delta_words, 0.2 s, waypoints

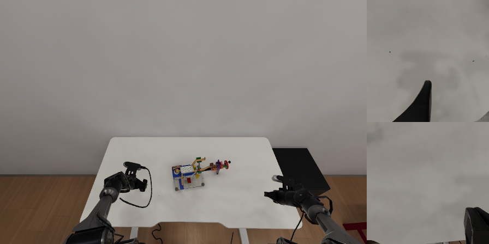R 418 838 263, -7 93 36, 98 14 -16, 0. L -244 820 321, 10 94 33, 97 -3 -23, 80. Camera 1019, -1 75 67, 100 2 0

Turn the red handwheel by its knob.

R right 18 up 4 away 2 tipaway 3 cw 1 tipright 5 L left 29 down 8 near 31 tipaway 3 ccw 16 tipright 2 open 1
